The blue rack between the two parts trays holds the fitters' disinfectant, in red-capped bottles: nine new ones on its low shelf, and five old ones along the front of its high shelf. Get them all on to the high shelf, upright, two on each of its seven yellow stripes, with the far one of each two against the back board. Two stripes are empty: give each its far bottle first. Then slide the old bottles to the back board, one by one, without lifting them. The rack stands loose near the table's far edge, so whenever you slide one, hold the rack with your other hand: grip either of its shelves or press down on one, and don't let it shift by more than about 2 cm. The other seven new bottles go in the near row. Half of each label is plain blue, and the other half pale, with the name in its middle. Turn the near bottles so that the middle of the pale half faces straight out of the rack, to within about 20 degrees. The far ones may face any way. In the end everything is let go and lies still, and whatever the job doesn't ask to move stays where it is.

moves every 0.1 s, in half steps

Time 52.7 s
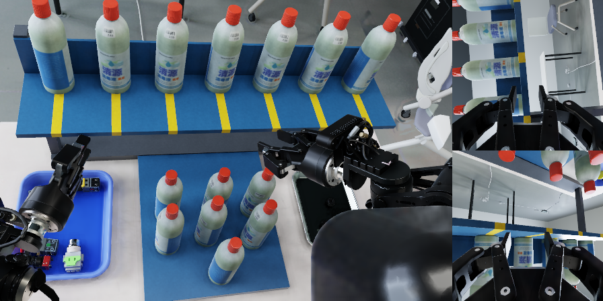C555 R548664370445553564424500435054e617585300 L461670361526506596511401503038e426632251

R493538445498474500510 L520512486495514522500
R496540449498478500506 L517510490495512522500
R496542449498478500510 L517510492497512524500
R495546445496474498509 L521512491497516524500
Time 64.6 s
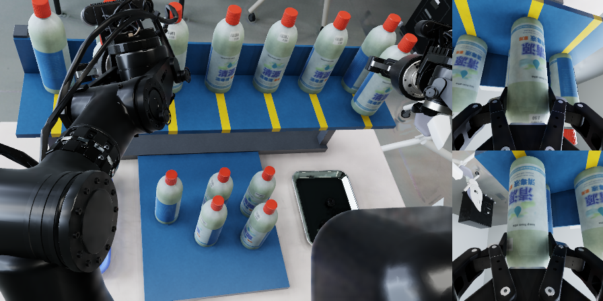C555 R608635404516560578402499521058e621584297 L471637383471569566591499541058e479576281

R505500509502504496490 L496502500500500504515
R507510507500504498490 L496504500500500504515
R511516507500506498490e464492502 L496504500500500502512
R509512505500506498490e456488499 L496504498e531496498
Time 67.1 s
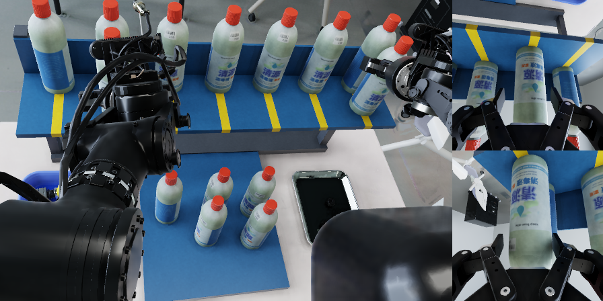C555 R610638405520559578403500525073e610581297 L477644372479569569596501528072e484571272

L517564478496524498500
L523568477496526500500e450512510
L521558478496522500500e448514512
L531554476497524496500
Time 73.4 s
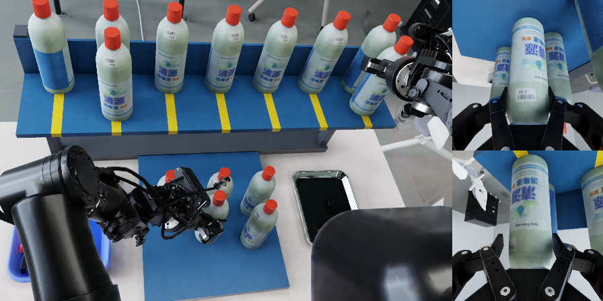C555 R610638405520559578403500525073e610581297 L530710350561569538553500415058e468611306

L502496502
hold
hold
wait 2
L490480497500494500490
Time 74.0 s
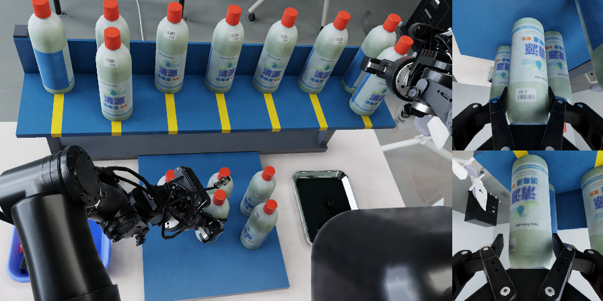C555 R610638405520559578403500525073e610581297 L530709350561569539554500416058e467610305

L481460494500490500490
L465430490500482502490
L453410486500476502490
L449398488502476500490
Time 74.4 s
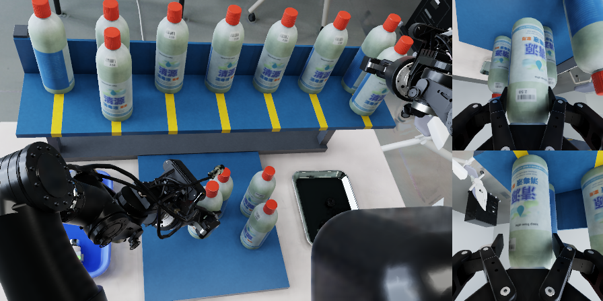C555 R610638405520559578403500525073e610581297 L523694347555569546564500424058e462598296

L447400489502476500490
L444400497502474500490
L441400501502472500490e452456399
L437402508502472500490e452470397
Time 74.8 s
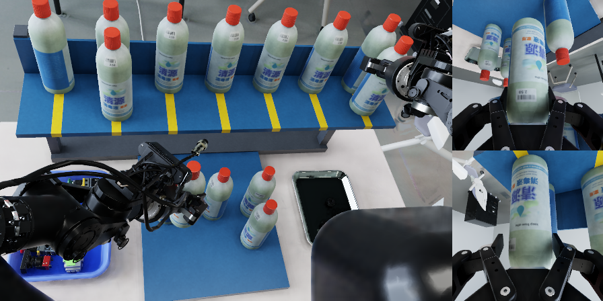C555 R610638405520559578403500525073e610581297 L511675346545570556578500438058e454586278

L436402514502472498490
L431404520504470500490
L429408522504470500490
L425410523504470500490e464516435
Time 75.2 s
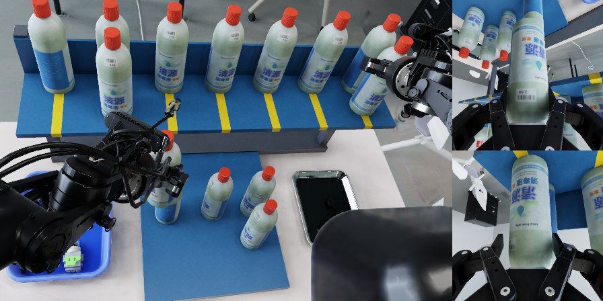C555 R610638405520559578403500525073e610581297 L497658349532570564590500456058e448583261

L422410525504468500490e462524449
L424412527504468499490
L422416529504468500490
L415424536502468502490
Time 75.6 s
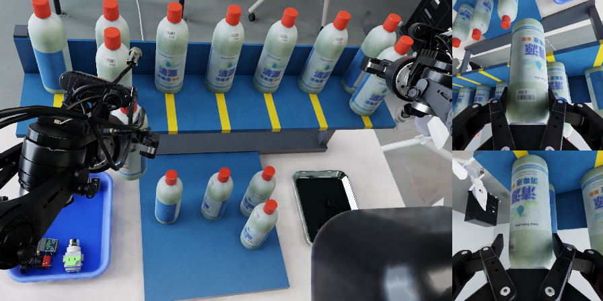C555 R610638405520559578403500525073e610581297 L482641354517569570597500477058e444586254

L412432542502466502490e493508509
L420450543502470502490e489512521
L435466538500476498490
L439476535500476500490
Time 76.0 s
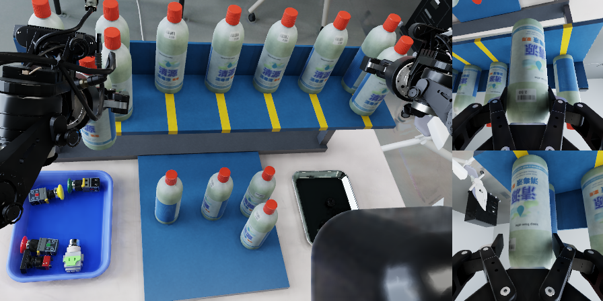C555 R610638405520559578403500525073e610581297 L467631362502569573600500497058e444586257

L461484523500484502490
L461490525500482502490
L447490536500476502490
L443488537500474502490
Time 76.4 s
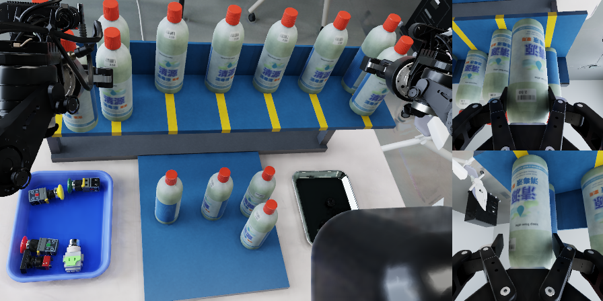C555 R610638405520559578403500525073e610581297 L458628368491569572599500512058e448583262

L447498534498470502490
L447504536500466502490
L463504524500478504490
L470512518498478502490
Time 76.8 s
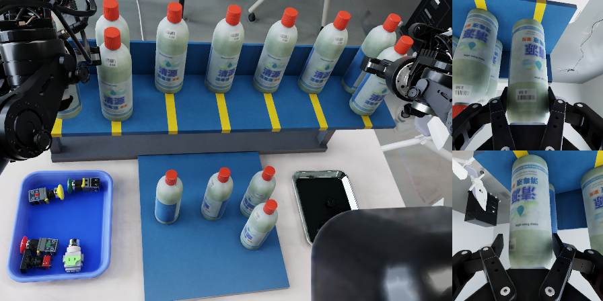C555 R610638405520559578403500525073e610581297 L450629374478569569595499531058e454581268

L468518518498470502490e550482536
L474514513500478504490e551480526
L481512510499482506490
L483514510500480502490
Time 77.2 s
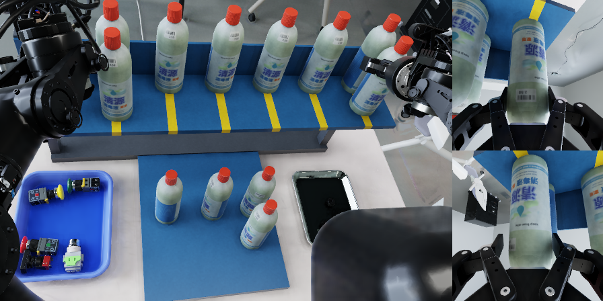C555 R610638405520559578403500525073e610581297 L446632377467569564589499546058e462578274

L483518508500482502490
L485514504500486502490e540490519
L490514503500492502490e545488514
L490506503499494506490
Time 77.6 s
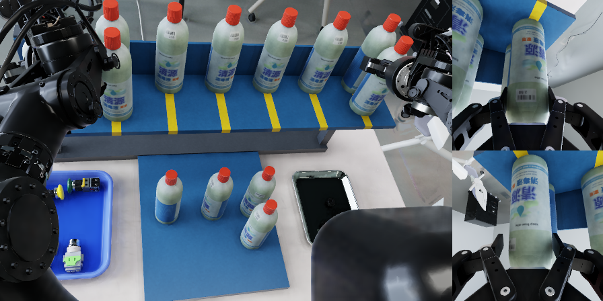C555 R610638405520559578403500525073e610581297 L444636378462569561584499554058e468577278

L492510501500494504490
L494508501
L494508499e531494508
L494508499e539492509
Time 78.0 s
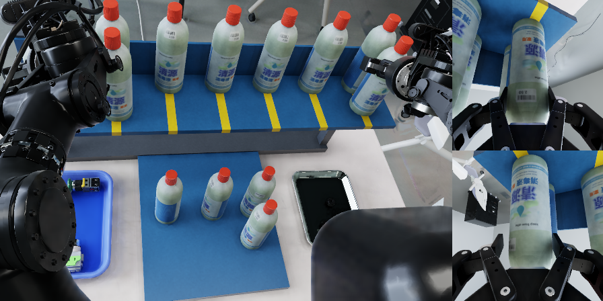C555 R610638405520559578403500525073e610581297 L444637378461569561583499555058e471577279

L494504497498498504516
L494504497498498502516
L494504497498498502512
L497506496e514498504
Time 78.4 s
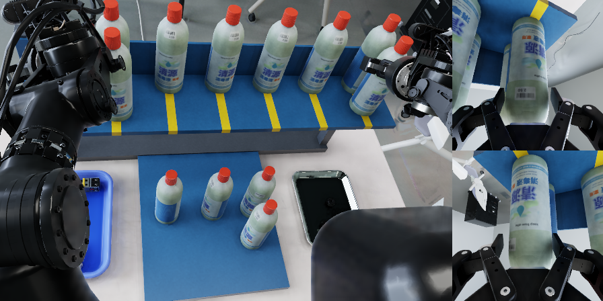C555 R610638405520559578403500525073e610581297 L444637379460569561583499556072e474576279

L497506496e514498504
L496504498
L498504498
hold
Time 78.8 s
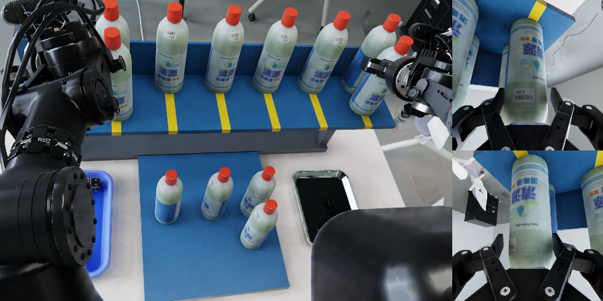C555 R610638405520559578403500525073e610581297 L443638378459569560583500556072e475576280

hold
hold
hold
hold
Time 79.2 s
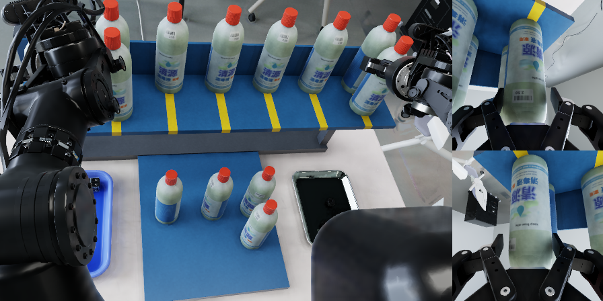C555 R610638405520559578403500525073e610581297 L443638378459569560583501556072e475576279

hold
L510494483
L522488466
L529492459500504500500
L529502457500510500500e517478456
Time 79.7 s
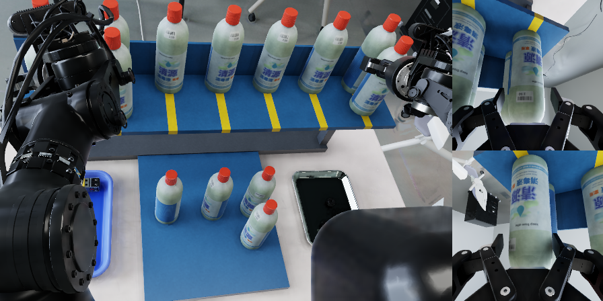C555 R610638405520559578403500525073e610581297 L448637372461569560584501554072e476573274

L530530465500520500500e504484464
L529550473500526500500
L525554477498522498500
L529552479498522498500
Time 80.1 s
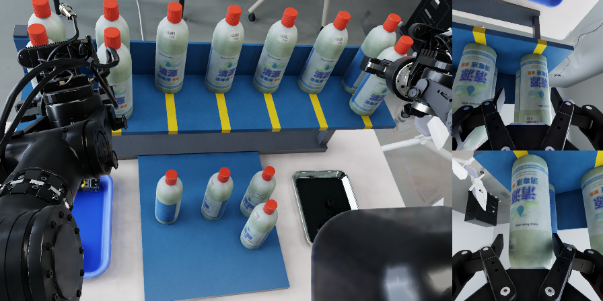C555 R610638405520559578403500525073e610581297 L454646367471569566592501539072e474571269

L538554485498528500500
L534550486498524498500e456512497
L538544487498522498500e456514499
L552544486500526498500
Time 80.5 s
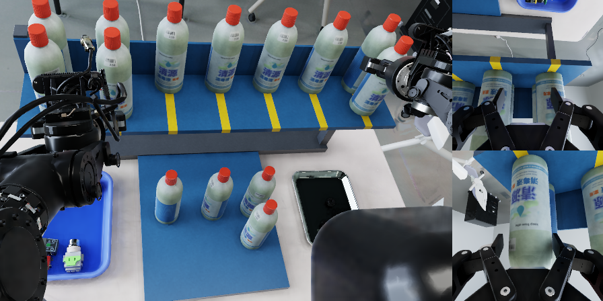C555 R610638405520559578403500525073e610581297 L462655364484569570598501521072e468573269

L552540488500526498500
L554538486500524500500
L562536489500526500500
L562534487500526500500e476516513
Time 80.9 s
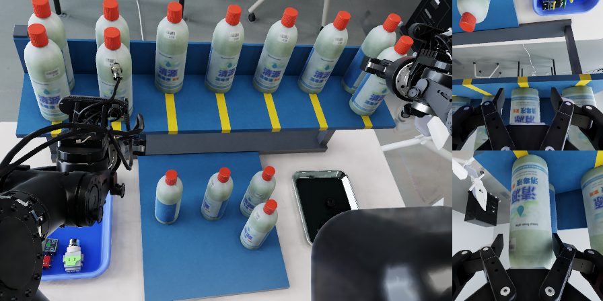C555 R610638405520559578403500525073e610581297 L474662362497569572600501502072e466575271

L560532489500526500500e472518515
L562534487500528498500
L556532489500524498500
L554534486500524498500
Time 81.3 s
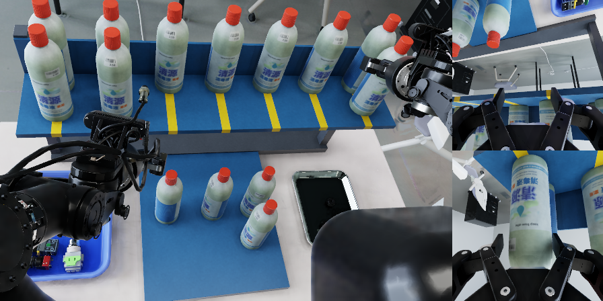C555 R610638405520559578403500525073e610581297 L485668360511568572599501484072e463578275

L562536485502530498500
L550532486500524498500
L550532486500524500500
L558534487502530500500
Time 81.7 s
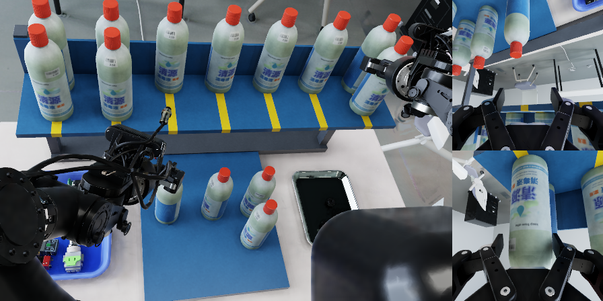C555 R610638405520559578403500525073e610581297 L497675358526567569594501465072e464581281

L550532486500524498500e497522528
L548532488500524498500e496524530
L556532489502528498500
L546530487500524498500
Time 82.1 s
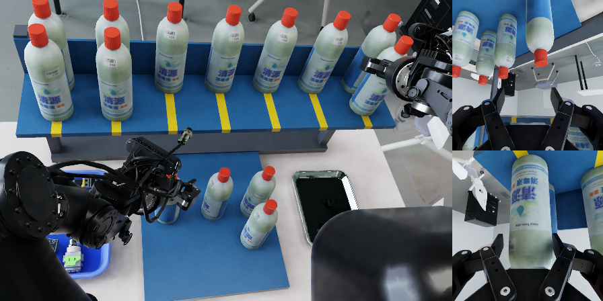C555 R610638405520559578403500525073e610581297 L507681355539567564585500448072e464585287

L548530488500524498500
L558532489502528498500
L550530488502524498500
L548530488502524498500
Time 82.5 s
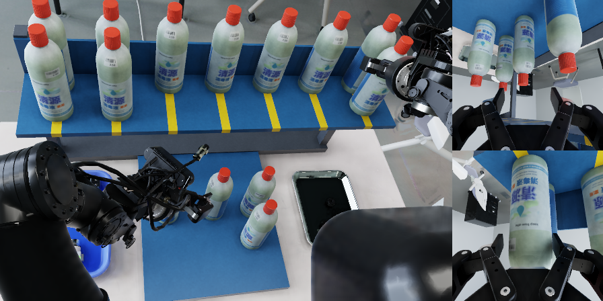C555 R610638405520559578403500525073e610581297 L517687352550565557574500433072e467590294

L558534485502530498500
L550530486502524498500e497536528
L550530488502524496500e493542525
L556532489501528494500
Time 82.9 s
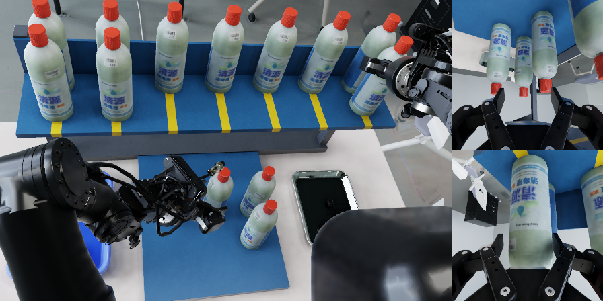C555 R610638405520559578403500525073e610581297 L528693350562563546560501420072e468598300

L548530488500524496500
L546530489502522498500
L550530490502524496500
L545528491502524496500e498546520
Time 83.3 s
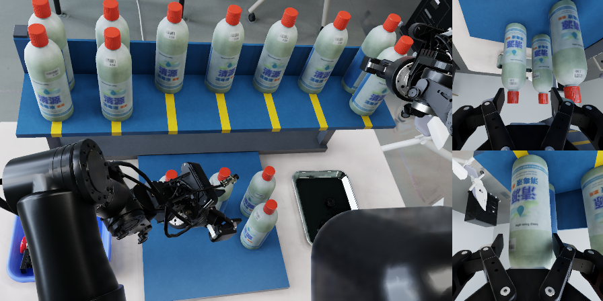C555 R610638405520559578403500525073e610581297 L538699347570562535544501410072e472605305

L525516495500512498500e487532508
L518512500500508498500
L522512499500510498500
L523514497500510498500
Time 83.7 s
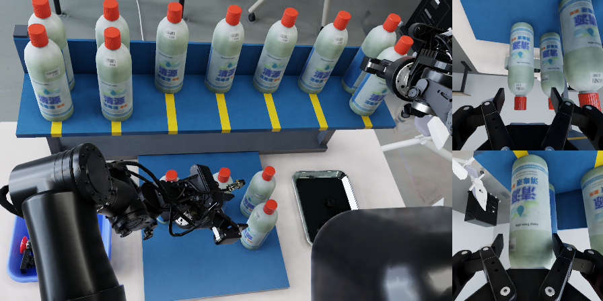C555 R610638405520559578403500525073e610581297 L542703347573561530538500407072e471610307

L518512498500510498500
L516508500502508498500e491522505
L514508500502506498500e490522503
L512506501500504496500
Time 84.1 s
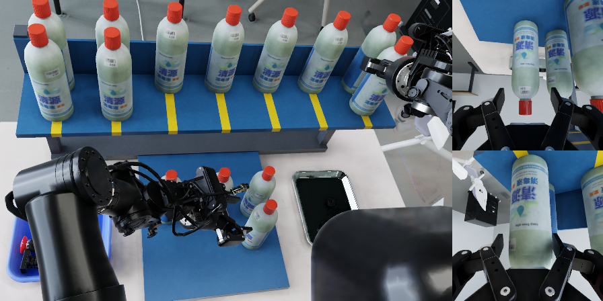C555 R610638405520559578403500525073e610581297 L545705346576560526532501405072e471614308

L512508501500506498500
L514508500500506498500
L508504499
hold
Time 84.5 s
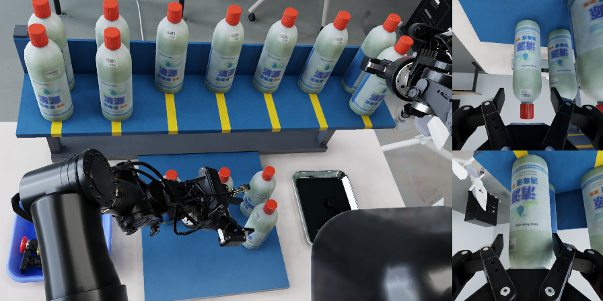C555 R610638405520559578403500525073e610581297 L547706346577560524530500405072e472616309

hold
hold
L521514507
L539528511
L549538512
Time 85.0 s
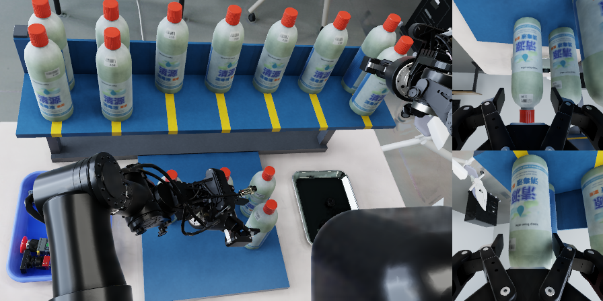C555 R610638405520559578403500525073e610581297 L552709348577559524529500404072e475620310

L547536512
L531524508e507538505
L525520507e498534502
L523518513
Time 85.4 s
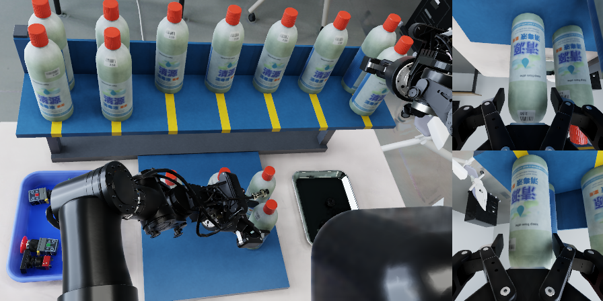C555 R610638405520559578403500525073e610581297 L559714349577559524529500404072e478627312

L517514506
L508506501500500500472
L502502500500500500472
L502500502500500500482e486510498
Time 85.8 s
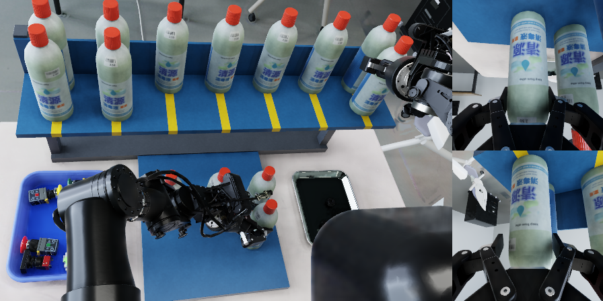C555 R610638405520559578403500525073e610581297 L561716350577559524529501404058e479629312

L500502502500500500487e486510498
L498494502500498500487
L498486502500498502487
L500468502
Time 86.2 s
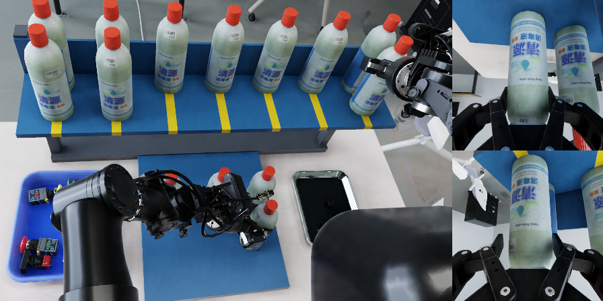C555 R610638405520559578403500525073e610581297 L560715349576561523529500404058e478629312

L501452504e474478495
L503464506e476490495
L503482506
L501494504
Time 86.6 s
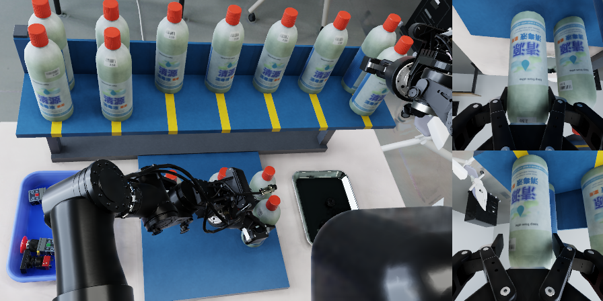C555 R610638405520559578403500525073e610581297 L560710349576560523530500404058e475626311

L503494504
L503494504
L501496504
L500496504
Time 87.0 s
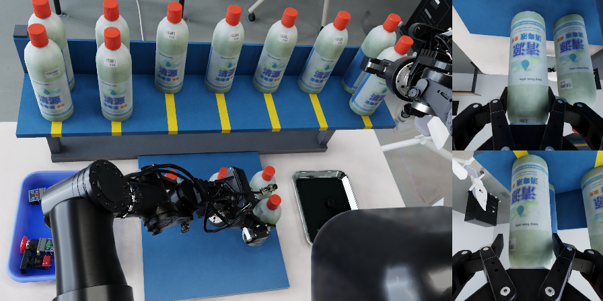C555 R610638405520559578403500525073e610581297 L560710350576560524530500404058e475626311

hold
hold
hold
L494478501500494500490
L488454503500488500490
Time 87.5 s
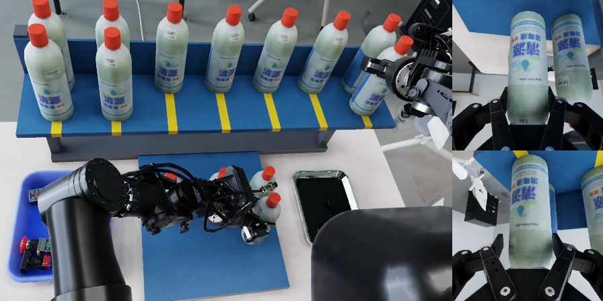C555 R610638405520559578403500525073e610581297 L559707350575560526533500405058e473624310

L485434504500484498490
Re476494497 L483428506500482498490
Re470494496 L481428506500482500490
R496492485 L481428508502480500490
